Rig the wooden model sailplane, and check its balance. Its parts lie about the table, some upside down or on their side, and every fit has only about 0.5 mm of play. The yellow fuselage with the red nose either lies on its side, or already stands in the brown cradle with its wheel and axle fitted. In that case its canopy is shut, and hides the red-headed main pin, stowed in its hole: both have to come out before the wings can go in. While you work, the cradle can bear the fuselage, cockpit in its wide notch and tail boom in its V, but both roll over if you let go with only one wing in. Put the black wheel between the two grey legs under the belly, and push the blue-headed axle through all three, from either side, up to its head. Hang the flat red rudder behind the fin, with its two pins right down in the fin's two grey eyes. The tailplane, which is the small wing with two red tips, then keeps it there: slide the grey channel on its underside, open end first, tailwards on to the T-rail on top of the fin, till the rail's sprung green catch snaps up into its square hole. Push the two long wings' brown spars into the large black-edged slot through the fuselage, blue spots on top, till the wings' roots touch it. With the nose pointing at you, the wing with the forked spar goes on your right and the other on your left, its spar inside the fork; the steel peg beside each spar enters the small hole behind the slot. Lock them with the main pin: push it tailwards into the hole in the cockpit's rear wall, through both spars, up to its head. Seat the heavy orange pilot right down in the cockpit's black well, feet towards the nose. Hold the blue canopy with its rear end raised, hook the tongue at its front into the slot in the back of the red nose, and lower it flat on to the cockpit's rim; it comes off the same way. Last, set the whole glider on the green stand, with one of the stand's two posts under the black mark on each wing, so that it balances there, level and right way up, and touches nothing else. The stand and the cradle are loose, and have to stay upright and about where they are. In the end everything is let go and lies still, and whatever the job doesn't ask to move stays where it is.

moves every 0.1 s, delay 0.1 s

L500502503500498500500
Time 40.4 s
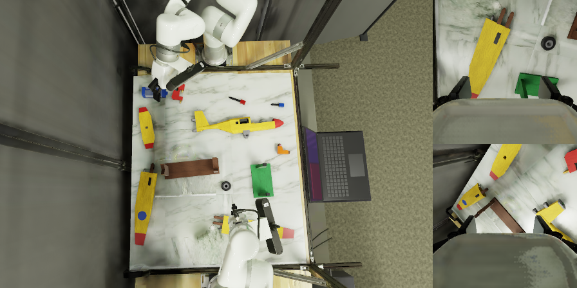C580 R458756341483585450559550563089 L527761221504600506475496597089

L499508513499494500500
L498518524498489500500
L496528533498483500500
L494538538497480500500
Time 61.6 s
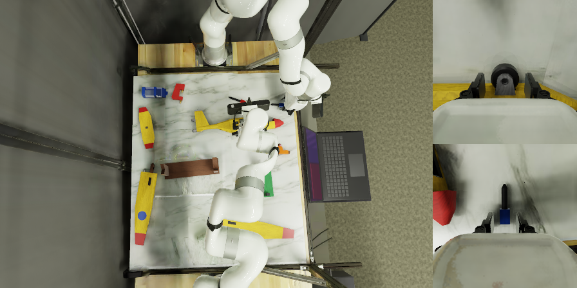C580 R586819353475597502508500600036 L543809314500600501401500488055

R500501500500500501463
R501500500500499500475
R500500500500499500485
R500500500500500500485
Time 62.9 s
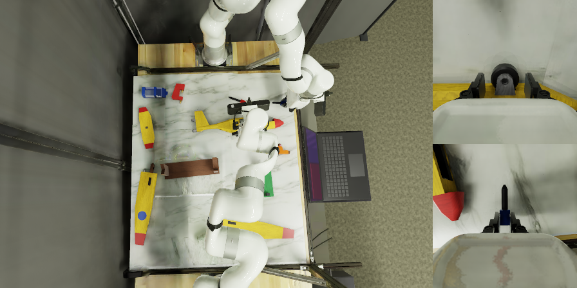C580 R586812353474597502508500600016 L543809314500600501401500488055

L501497499
L503489495
L507478490
L510467484
L512459477
L513453470
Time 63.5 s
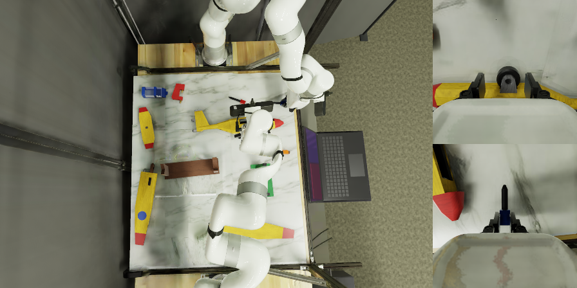C580 R586812353474597501508500600016 L546797308500600500401500487055

L513449463
L512448456
L511448450
L509451444
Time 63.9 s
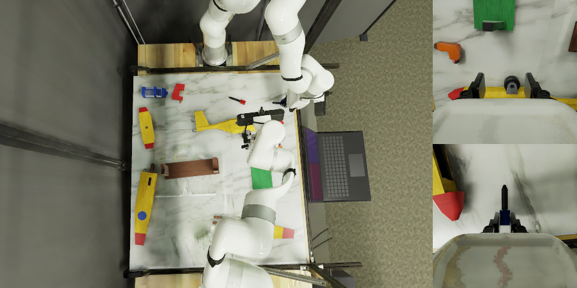C580 R586812353474597501508500600016 L551776290500600501401500487055

L506455440
L503461437
L500467436
L498474437
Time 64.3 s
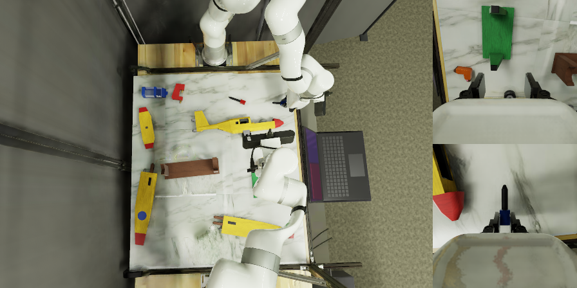C580 R586812353474597501508500600016 L552759265500600501401500487055

L496480440
L495486444
L494491450
L494496457
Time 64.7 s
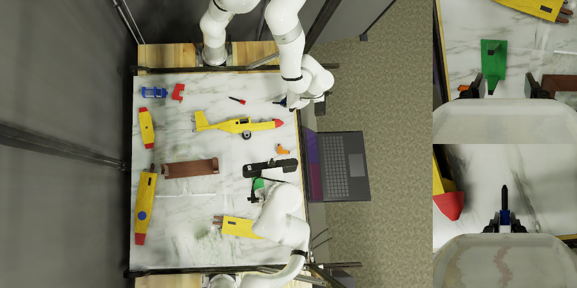C580 R586812353474597502508500600016 L551753242500600501401500488055

L494498465
L495500474
L498500485
L499501494
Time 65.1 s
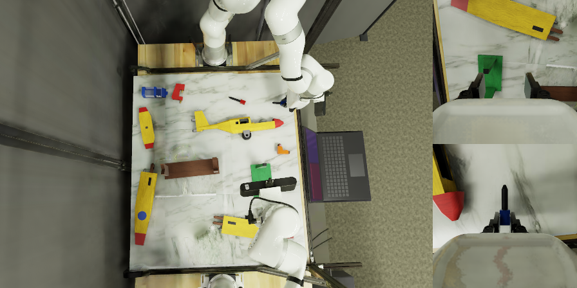C580 R586812353474597502508500600016 L549752232500600501401500488055

hold
hold
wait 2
R498499500499502501490
R497497499498503501490
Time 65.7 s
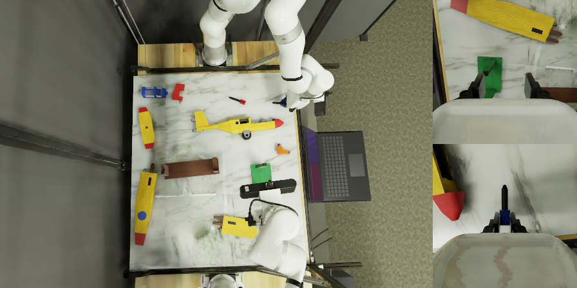C580 R586812353474596501509501600016 L549752231500600501401500488055

R494493497495506501490
R491491495492509502490
R488489494491511503490
R486487494490513504490
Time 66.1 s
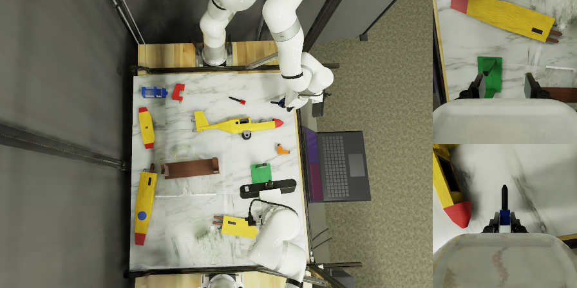C580 R582809351470595495522512597016 L549752231500600501401500488055

R486486494489513504490
R487486494489512503490
R486486494490512503490
R486486493490513503490
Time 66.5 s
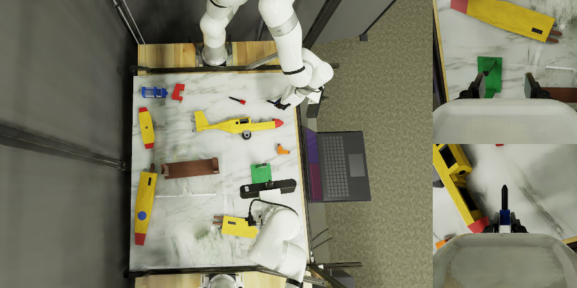C580 R576803348463592486540529587016 L549752231500600501401500488055

R487487493489513504490
R487487493489513504490
R488486493489513503490
R488485493489513503490
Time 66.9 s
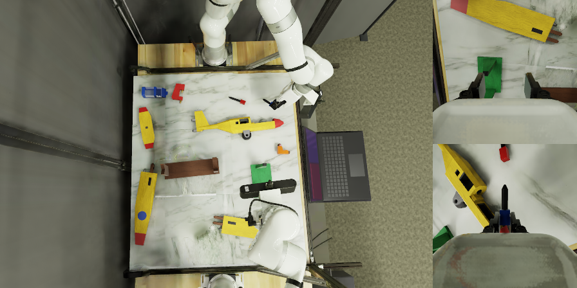C580 R569797345454587480554545571016 L549752231500600501401500488055

R488486493489513503490
R488486493489513503490
R487486493489512504490
R487486493489512504490
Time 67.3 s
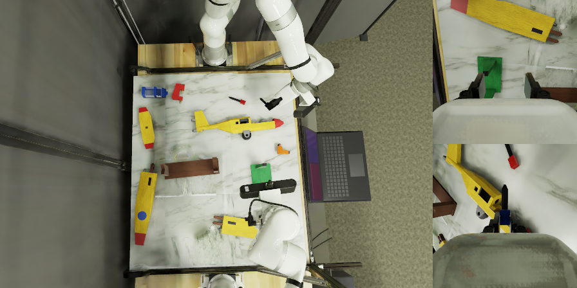C580 R563792343445580476564559550016 L549752231500600501401500488055

R488486493489513503490
R488486492489513503490
R489488493491511503490
R491489494492510502490
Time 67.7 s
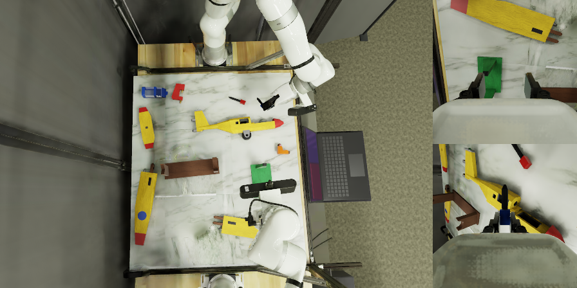C580 R557786340436573475568568528016 L549752231500600501401500488055

R494492496494507502490
R496495497496504501490
R498498498
hold
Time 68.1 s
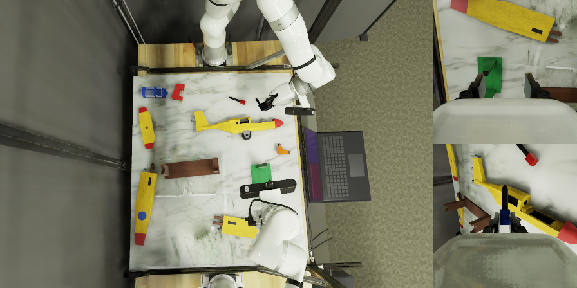C580 R555784339433571476568571518016 L549752231500600501401500488055

hold
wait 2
R499500498498502500490
R497501496495504501490
R496503495493505501490
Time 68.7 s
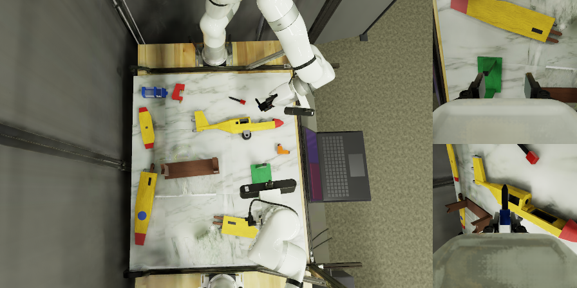C580 R555784338432569475569572513016 L549752231500600501401500488055

R495504494491505501490
R493505493489506502490
R492506493488507502490
R491506492487508501490
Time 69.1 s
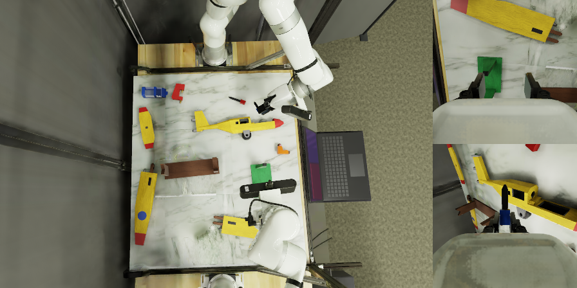C580 R552785335429563470568573494016 L549752231500600501401500488055

R491506490485508501490
R491507489483508501490
R491507490483508500490
R490506490482507500490
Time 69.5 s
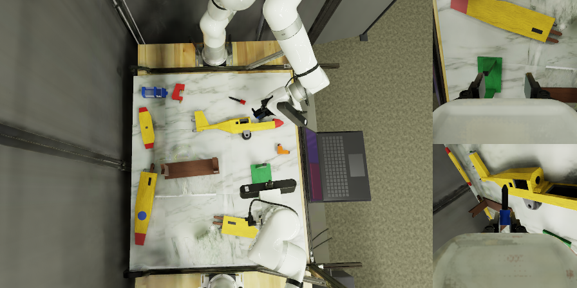C580 R549787330425555464566568466016 L549752231500600501401500488055

R491506489481507500490
R492508489481506499490
R492507489481505498490
R492507490481505498490
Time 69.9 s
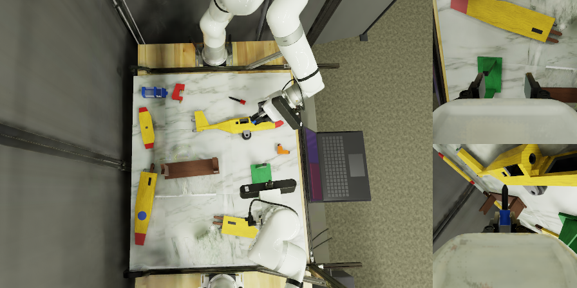C580 R545789325422545456563551441016 L549752231500600501401500488055

R493507490482505498490
R495507490483503497490
R496505490483502497490
R495506492484502497490
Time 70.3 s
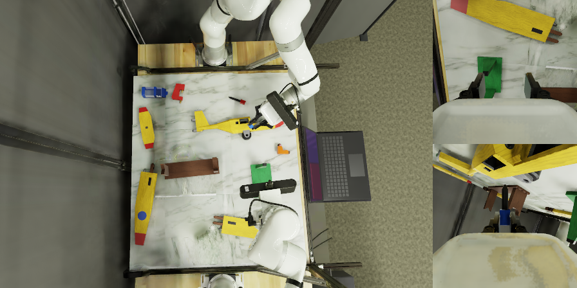C580 R543791320422535449561529426016 L549752231500600501401500488055

R496507493485502497490
R497506493487501497490
R498505494489500497490
R498504495490500497490
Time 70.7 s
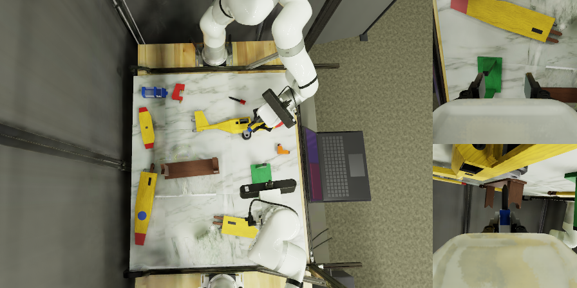C580 R542793317422528444561509421016 L549752231500600501401500488055

R498504496493500498490
R498503498495500498490
R499501499497500499490
hold
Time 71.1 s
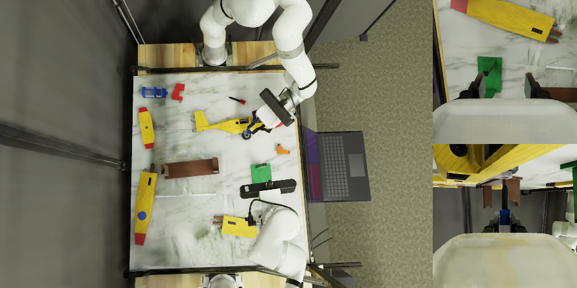C580 R542794315423526441561500420016 L549752231500600501401500488055

hold
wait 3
R500505500
R500508501
R500506501
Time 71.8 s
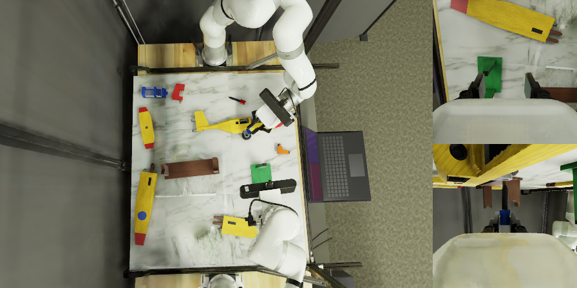C580 R541796316423525441561500420016 L549752231500600501401500488055

R500504500
R500505500
R500506500
R500505500
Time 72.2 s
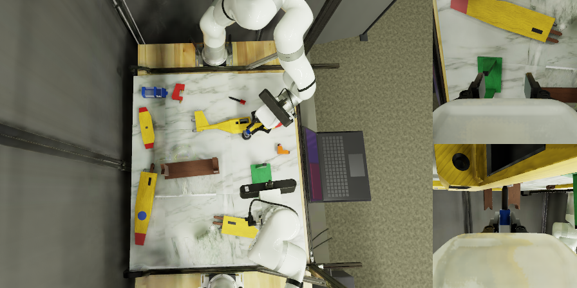C580 R541798316423525441561500421016 L549752231500600501401500488055

R500505500
R500505500
R500506500
R500507500
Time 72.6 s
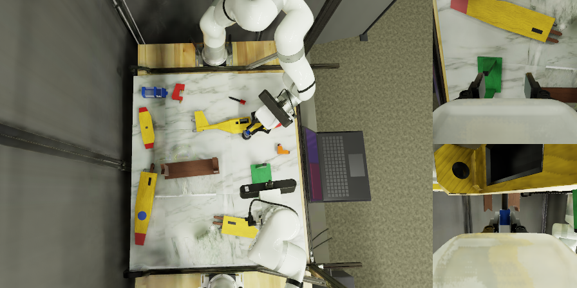C580 R541800316423525441561500421016 L549752231500600501401500488055

R500505500
R500505500
R500505500
R500505500
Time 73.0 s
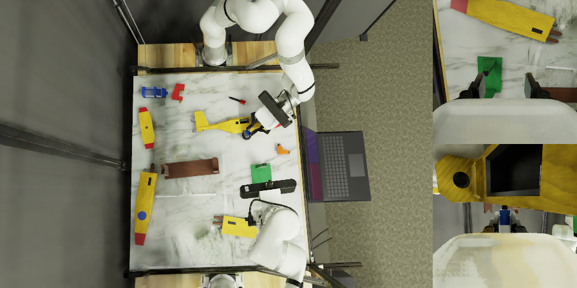C580 R541802316423525441561500421016 L549752231500600501401500488055

R500503500
R500503500
R500504500
R500505500
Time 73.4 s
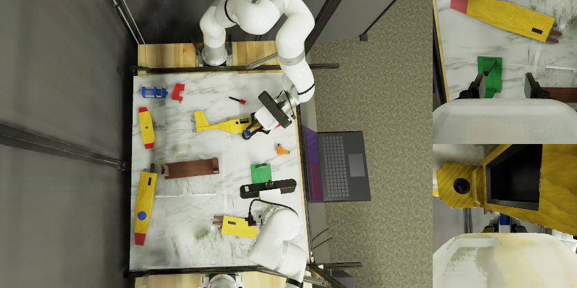C580 R541803316423525441561500421016 L549752231500600501401500488055

R500504500
R500504500
R500504500
R500504500
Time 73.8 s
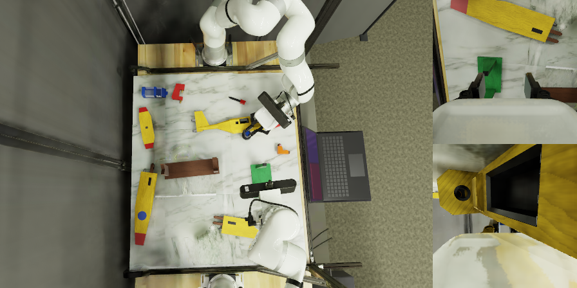C580 R541805316423525441561500421016 L549752231500600501401500488055

R500504500
R500504499
R500502499
hold
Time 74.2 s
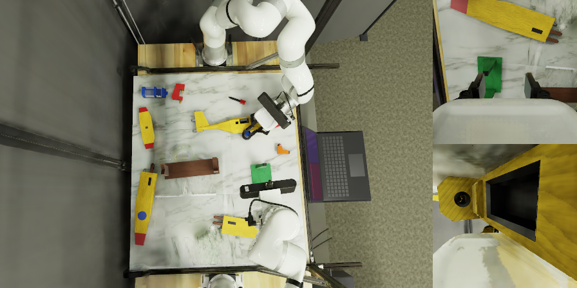C580 R541806316423525441561500421016 L549752231500600501401500488055

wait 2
R500501500500500500514
R500501500500500500513
R500500500500500500511
hold
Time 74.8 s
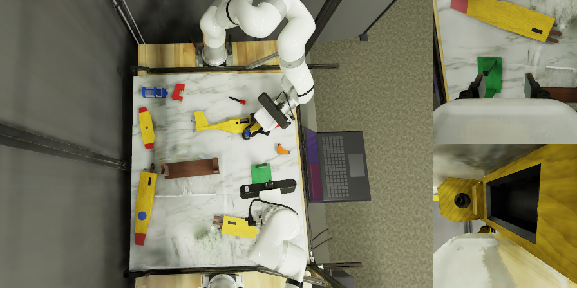C580 R541806316423525441561500421027 L549752231500600501401500488055

hold
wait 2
R505499504
R509497507
R508498505
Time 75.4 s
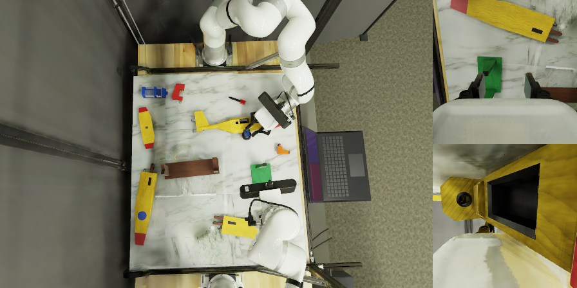C580 R543806317423525442561500420027 L549752231500600501401500488055

R510492507
R515486512
R518477511
R515472510
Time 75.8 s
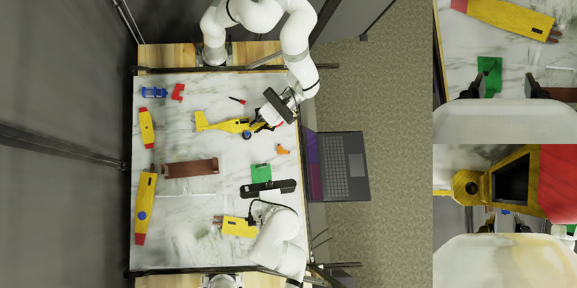C580 R548800321423525442561501420027 L549752231500600501401500488055

R509482505
R503496501
hold
hold
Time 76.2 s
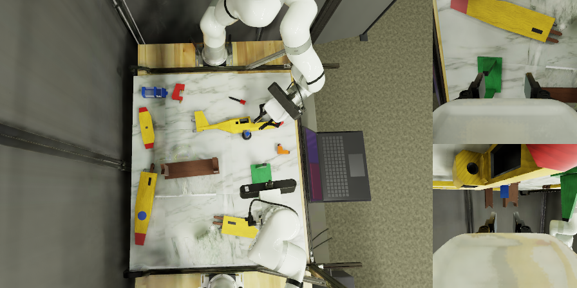C580 R550796322423525441561500421027 L549752231500600501401500488055

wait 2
L501499502499499499500
L503499509499496498500
L505498520499492498500
L507499529498488497500
L509500539497484495500
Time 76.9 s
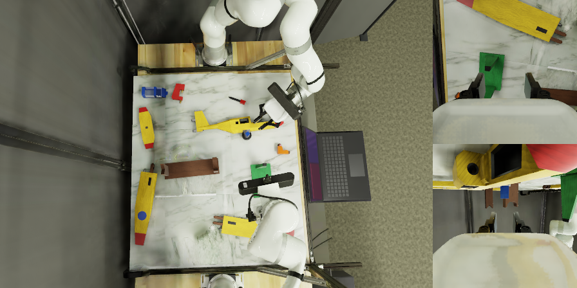C580 R550796322423525441561500421027 L551752238504600499403504476055

L508502548496482494500
L506506557496479494500
L504512564495477493500
L500518568495476492500
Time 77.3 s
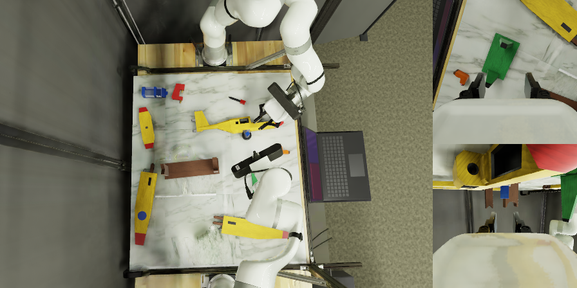C580 R550796322423525441561500421027 L554754260515599495416510447055

L494524572495474493500
L489530573494473493500
L484537573494473492500
L478543570494473492500
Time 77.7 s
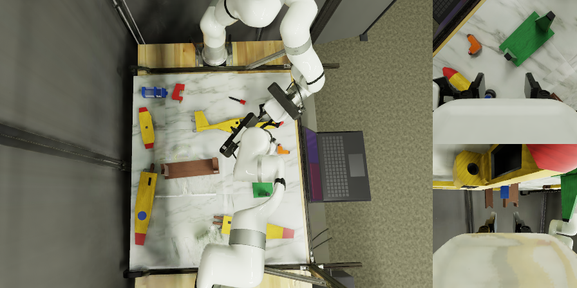C580 R550796322423525441561500421027 L550766290529596496445513417055

L473547564493473492500
L470549557494474492500
L468550550494476492500
L469549541494478493500
